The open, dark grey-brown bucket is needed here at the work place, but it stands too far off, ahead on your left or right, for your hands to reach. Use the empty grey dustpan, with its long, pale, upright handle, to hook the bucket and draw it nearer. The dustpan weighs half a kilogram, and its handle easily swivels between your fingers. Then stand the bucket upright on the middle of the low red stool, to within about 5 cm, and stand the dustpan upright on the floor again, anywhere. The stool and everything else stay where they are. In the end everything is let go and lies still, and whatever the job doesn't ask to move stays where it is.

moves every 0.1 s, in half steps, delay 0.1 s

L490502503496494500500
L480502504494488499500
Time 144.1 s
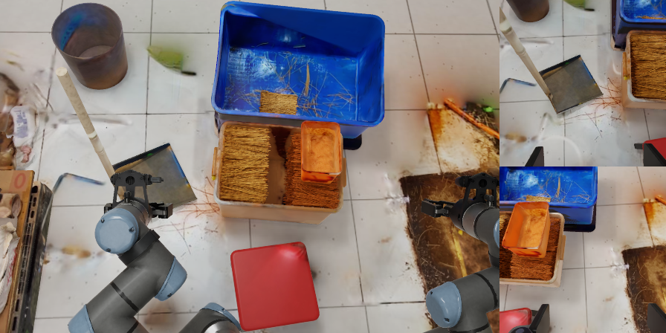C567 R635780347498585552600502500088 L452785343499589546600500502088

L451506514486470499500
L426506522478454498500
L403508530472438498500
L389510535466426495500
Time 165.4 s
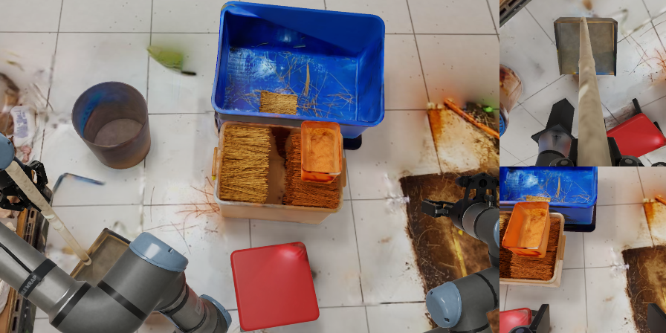C567 R635780347498585552600502500088 L389793343533591474552505585030

L496556496
L498534496
L500518498
L500508498
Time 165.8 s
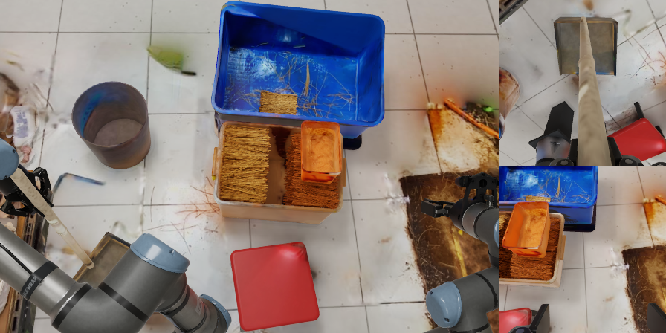C567 R635780347498585552600502500088 L389802343534591474552505585030

hold
hold
hold
L498502500500500500540
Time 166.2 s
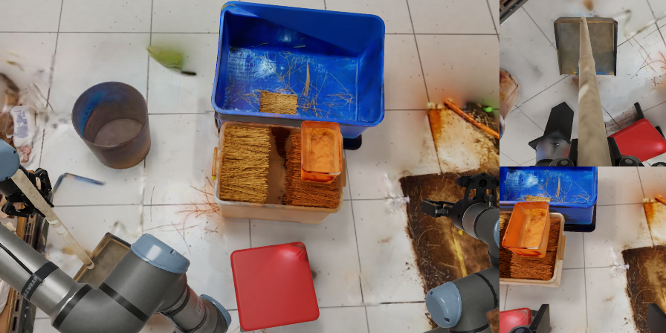C567 R635780347498585552600502500088 L389802343533591474552505585030

L498502500500500500540
L498502500500500500540
L498502500500500500540
L498500500500500500534
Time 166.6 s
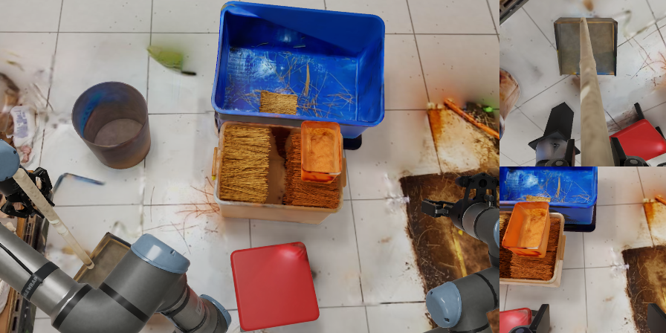C567 R635780347498585552600502500088 L389802343533591474552505585044

L498500500500500500519
hold
hold
hold
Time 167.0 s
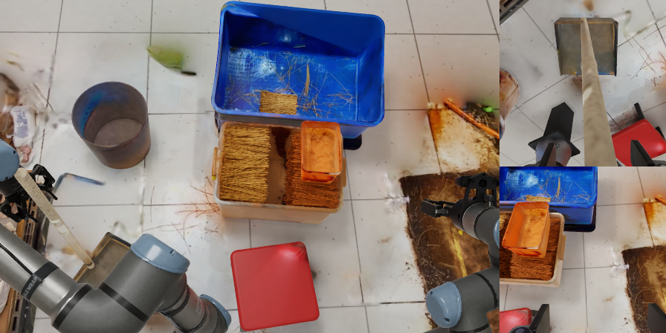C567 R635780347498585552600502500088 L388802343533591474552505586070

L487496507
L477492512
L451478532502502504500
L429464550503502508500
L435442577509508515500
L447422600512512521500
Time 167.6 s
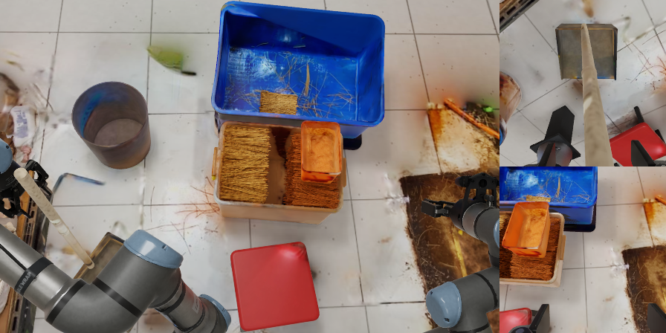C567 R635780347498585552600502500088 L383800346532591475552505585070

L485418627518520528500
L518418646521526532500
L549432659523532534500
L572446669525534536500
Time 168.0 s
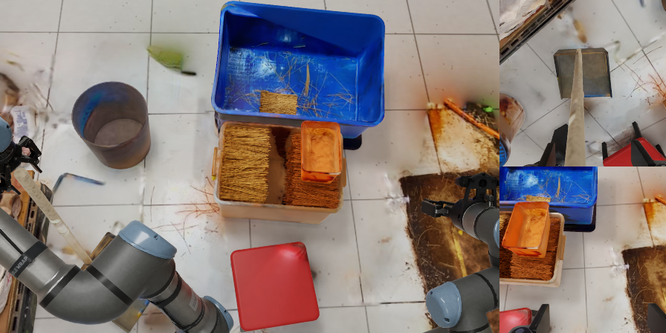C567 R635780347498585552600502500088 L379791360520596479557506582070

L588468672525536534500
L598484673525536532500
L606504672525536530500
L610520668524536528500
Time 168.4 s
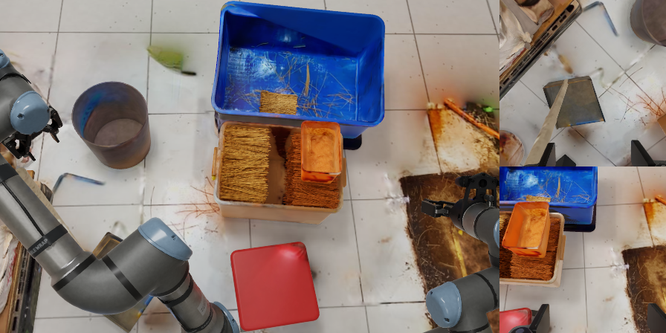C567 R635780347498585552600502500088 L388787380504599487568507573070

L612540664524534524500
L613556660522534522500
L609574654522532520500
L606588648521530518500
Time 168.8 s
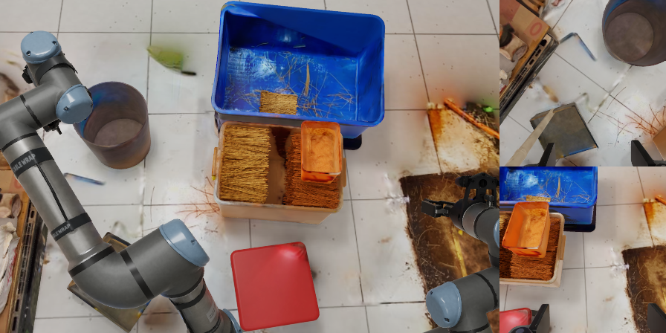C567 R635780347498585552600502500088 L401791400492600497577508563070

L598606643517528515500
L592620638515526513500
L585630634513524511500
L579638629513522509500
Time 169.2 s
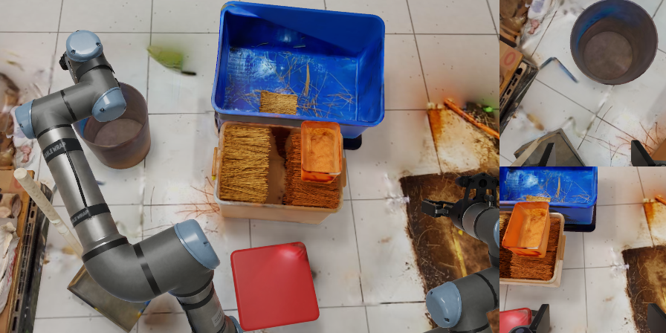C567 R635780347498585552600502500088 L413802418485599507583509554070

L572646625511522507500
L566652622509522507500
L560658620508520505500
L556662617508520505500
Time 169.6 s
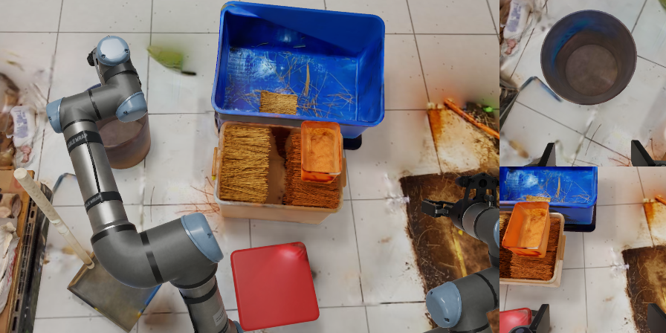C567 R635780347498585552600502500088 L421819433483598513588509547070

L550664615506518504500
L547666612506518504500
L541668610504516502500
L537668610504516502500
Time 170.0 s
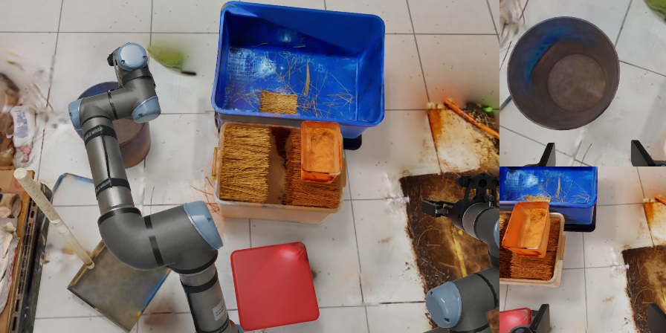C567 R635780347498585552600502500088 L427839447482597517591510540070

L533666605504516502500
L529662603504514502500
L525636584502512502500
L518608568502510502500
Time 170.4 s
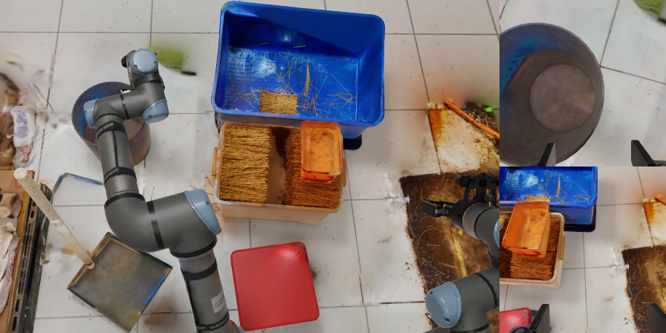C567 R635780347498585552600502500088 L430859460482596519593510535070

L514572545502506500500
L510544527
L507524515
L505512506
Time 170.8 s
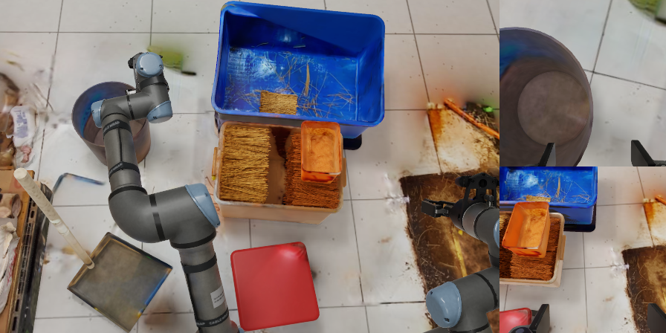C567 R635780347498585552600502500088 L432869466482596521594510532070

L504504504
L504502502
L504500502
hold
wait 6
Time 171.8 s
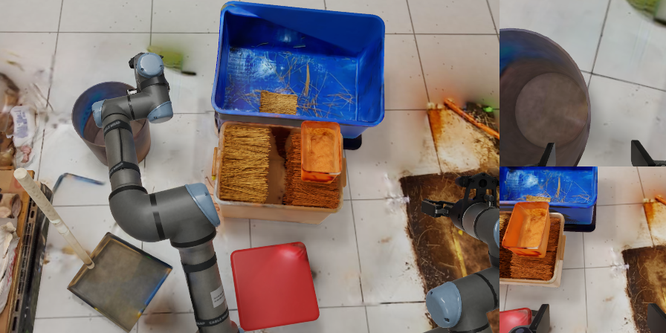C567 R635780347498585552600502500088 L432870467483596521594510532070

hold
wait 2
L496516502500502500490
L494530505500502500490
L489562515500504500470
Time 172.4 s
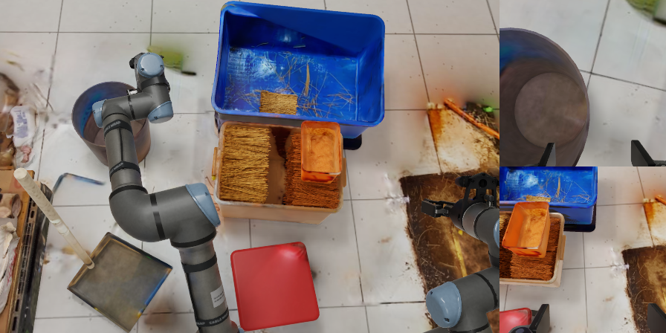C567 R635780347498585552600502500088 L433870467483596521594510532070

L482592521500506502470
L478614526500504502478
L475626530500504502480
L476620528500502500492
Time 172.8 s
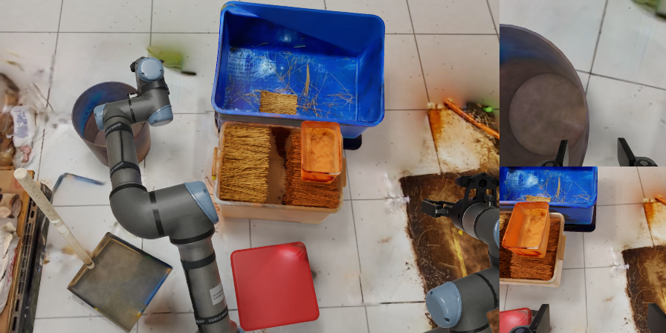C567 R635780347498585552600502500088 L431880469483596521595510530044

L478612526
L480586518
L485564515
L489540509500500500460
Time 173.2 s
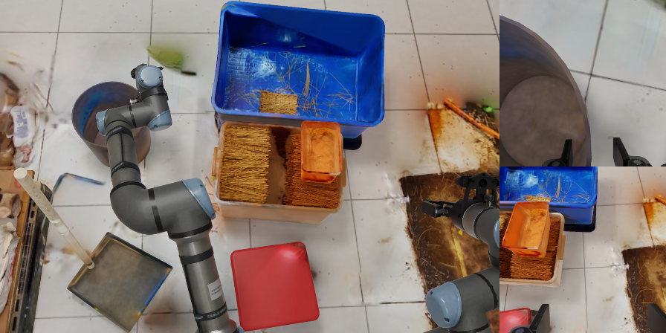C567 R635780347498585552600502500088 L429893472483596521595510529040

L494522505500500500460
L494510503500500500460
L496504502
L496502502500500500473
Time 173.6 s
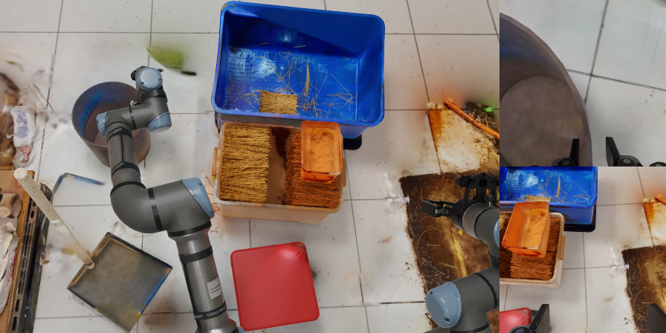C567 R635780347498585552600502500088 L428897473483596521595510529020

L496502500500500500488
L498500500500500500493
L498502500500500500493
L498500500500500500493
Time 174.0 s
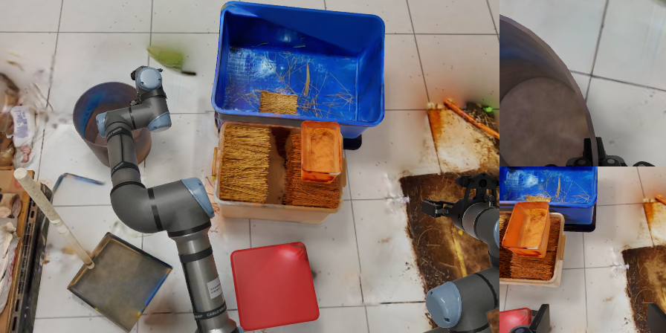C567 R635780347498585552600502500088 L428897473483596521595510529007

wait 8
L503486494
L509470489
L527430470
L542392455502502500493
L560360435502504502493
L573344416502506502493
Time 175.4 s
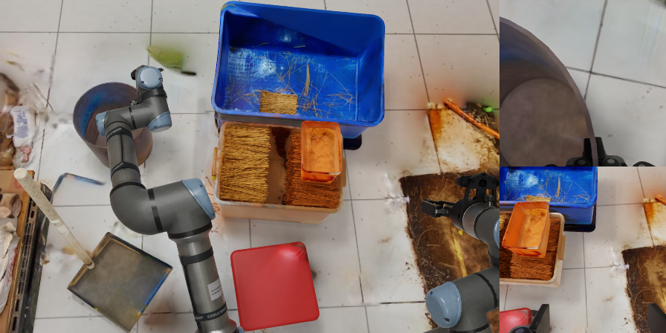C567 R635780347498585552600502500088 L430891470484596521595510529007

L583340399502508502493
L590342387502508500493
L595348376502510500493
L599354370502510500493
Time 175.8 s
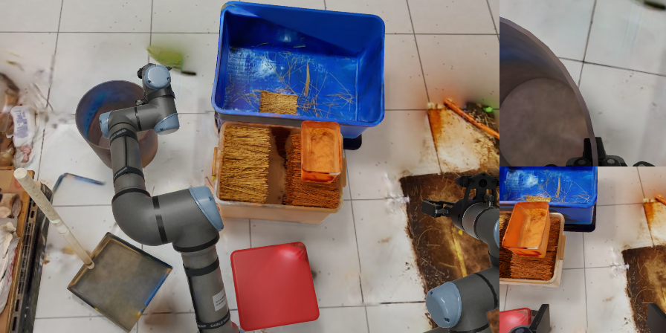C567 R635780347498585552600502500088 L439873459484596521596510526007

L604362364504510500493
L606368361504510500493
L611376357504512500493
L613382353502512500493
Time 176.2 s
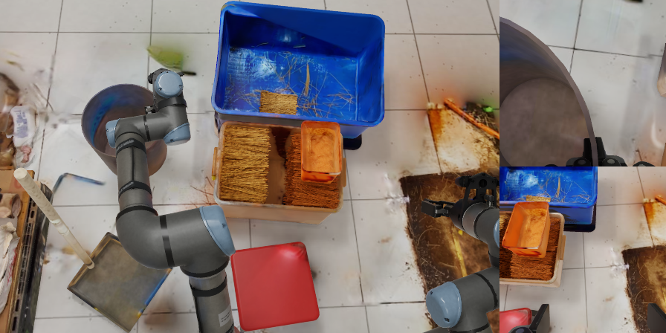C567 R635780347498585552600502500088 L451857443485596523597510522007

L617388351502512500493
L619394348502512500493
L622402346502512500493
L624408346502512500493
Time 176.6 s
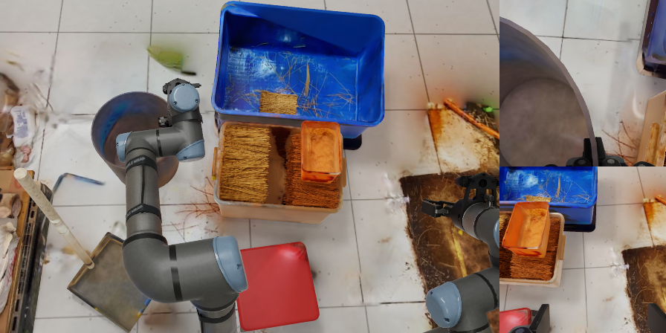C567 R635780347498585552600502500088 L465843426486596524598510517007

L628416344502512502493
L632422345502512502493
L636430343500512500493
L638438343500512500493
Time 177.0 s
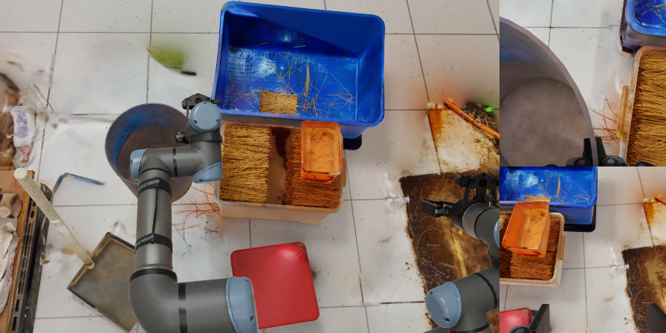C567 R635780347498585552600502500088 L480833408487596525599510512007

L642448342500512500493
L644456342500512500493
L646466342500512500493
L648474344500512500493
